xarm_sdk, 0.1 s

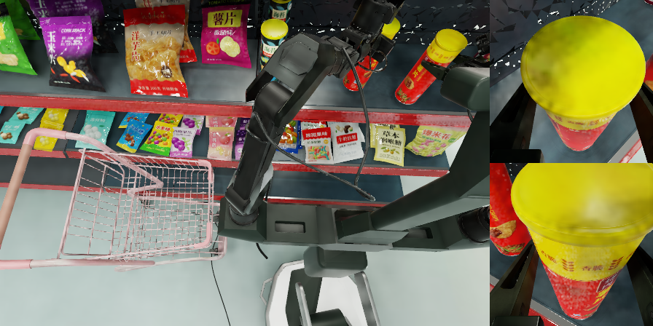R 357 -144 174, 84 45 -29, 47 -88 -1, 66. L 396 15 209, 72 -59 -37, -64 -76 -5, 67. Camera -204 308 693, 41 4 -91, 7 -100 -1
right.set_servo_cartesian([356.8, -144.2, 174.4, -178.5, -72.9, 26.3])
right.set_gripper_position(533)
left.set_servo_cartesian([395.5, 15.3, 209.0, -172.8, -68.3, -46.8])
left.set_gripper_position(537)

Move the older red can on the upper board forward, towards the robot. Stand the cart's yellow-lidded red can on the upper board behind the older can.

right.set_servo_cartesian([356.7, -144.1, 174.3, -178.5, -73.0, 26.3])
right.set_gripper_position(210)
left.set_servo_cartesian([425.4, -11.0, 204.0, -172.1, -68.1, -47.9])
left.set_gripper_position(213)
